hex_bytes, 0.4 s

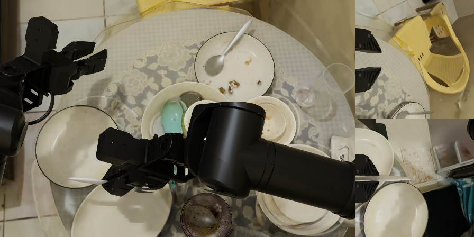R -138 818 126, -60 79 -10, 5 16 99, 9. L -183 796 412, 40 67 63, 84 0 -53, 27. Camera 954, 0 95 31, 100 0 0

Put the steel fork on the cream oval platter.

6E6694968953774636FFF800800800800800800C2F
